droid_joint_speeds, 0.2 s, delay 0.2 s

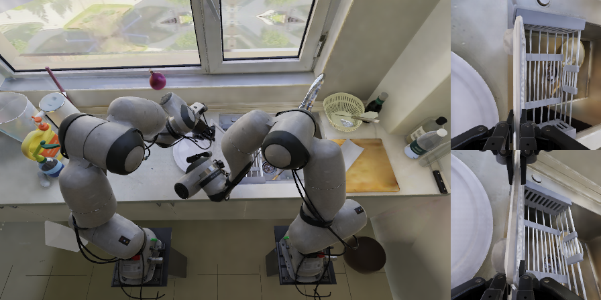R joints 22 34 41 -128 -83 109 111, 378 8 66, 66 -37 -66, 0 -87 49, 11. L joints -27 17 0 -129 -53 148 16, 484 38 119, -1 -47 -88, 2 -88 47, 11. Camera -168 -44 1180, 49 1 -87, -1 -100 -2

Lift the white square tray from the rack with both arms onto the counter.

[0.00, 0.00, 0.00, 0.00, 0.00, 0.00, 0.00, 1.00, 0.00, 0.00, 0.00, -0.01, -0.03, 0.01, 0.03, 1.00]
